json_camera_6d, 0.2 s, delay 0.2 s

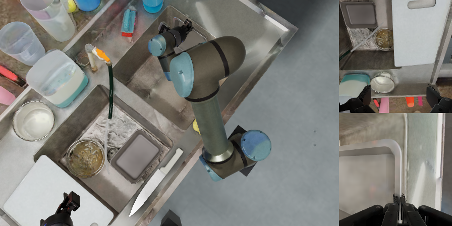R 100 -404 1400, 49 -46 74, 39 -64 -66, 4. L -324 270 835, -39 -12 91, -64 74 -18, 88. Camera 1575, 0 -22 -98
{"right": {"position": [0.100, -0.404, 1.400], "rotation": [-0.782, -0.609, 0.136, 0.387, -0.644, -0.660], "gripper": 0.004}, "left": {"position": [-0.324, 0.270, 0.835], "rotation": [0.658, 0.659, 0.365, -0.645, 0.743, -0.180], "gripper": 0.088}}

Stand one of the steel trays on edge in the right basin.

{"right": {"position": [0.100, -0.403, 1.404], "rotation": [-0.782, -0.609, 0.136, 0.387, -0.645, -0.659], "gripper": 0.000}, "left": {"position": [-0.324, 0.270, 0.835], "rotation": [0.658, 0.659, 0.365, -0.645, 0.743, -0.180], "gripper": 0.088}}
